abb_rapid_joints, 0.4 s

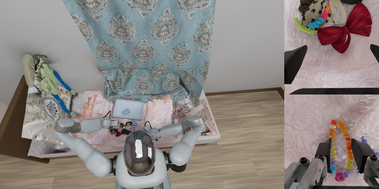R joints 0 50 -87 110 97 -21 44, 330 -66 19, 28 20 -94, 60 -80 1, 30. L joints -36 -41 113 -105 -36 27 19, 396 247 73, 13 -9 -99, -99 6 -13, 95. Camera -99 -12 1493, 53 -3 -85, -8 -100 -1
T_ROB_R: MoveAbsJ [-0.1,49.8,-86.6,109.7,96.7,-20.6,44.0], vmax, fine, tool0;
T_ROB_R: g_MoveTo 30.2;
T_ROB_L: MoveAbsJ [-36.1,-41.2,113.2,-105.3,-36.3,26.9,19.5], vmax, fine, tool0;
T_ROB_L: g_MoveTo 94.9;

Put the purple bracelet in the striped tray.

T_ROB_R: MoveAbsJ [-0.5,49.9,-86.9,109.0,96.2,-20.2,43.4], vmax, fine, tool0;
T_ROB_R: g_MoveTo 42.0;
T_ROB_L: g_MoveTo 95.3;
